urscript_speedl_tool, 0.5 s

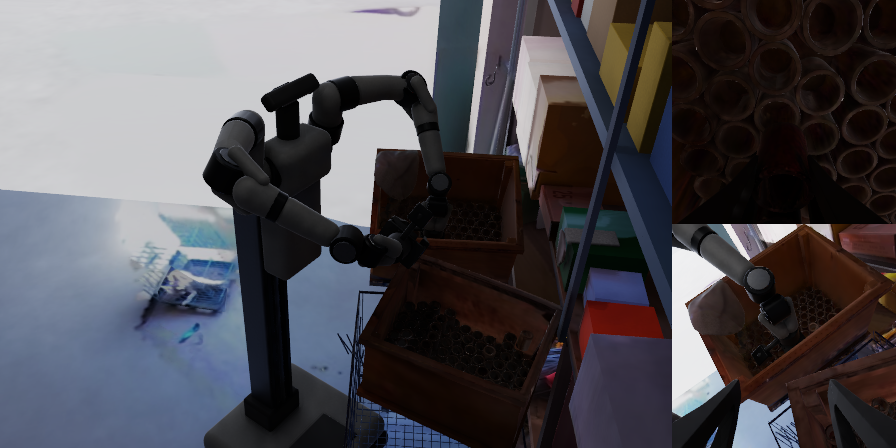R 177 902 1284, 44 24 87, 76 43 -50, 55. L 278 1196 1625, 3 89 45, 12 -45 89, 27. Base. Camera 2114, 0 56 83, 100 0 0

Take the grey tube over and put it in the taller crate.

speedl(in_tool([0.000, 0.000, 0.000, 0.00, 0.00, 0.00]), a=5) # right
rq_move(96) # right
speedl(in_tool([0.003, -0.002, 0.010, 0.01, 0.00, 0.01]), a=5) # left
rq_move(144) # left
set_base([0.000, 0.000, 0.000])
